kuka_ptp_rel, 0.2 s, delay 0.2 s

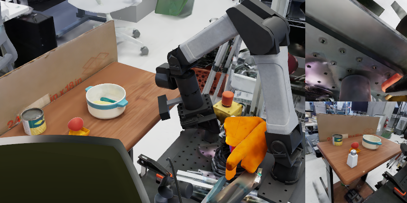R joints -5 110 67 -61 12 -41, 237 -86 20, -25 -18 -95, 61 -79 -1, 65. Camera -110 744 687, 47 -68 -56, -82 -57 0

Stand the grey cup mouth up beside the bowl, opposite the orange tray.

PTP_REL {A1 0.01, A2 -0.08, A3 -0.08, A4 0.06, A5 -0.01, A6 0.00}
GRIP(65.9)
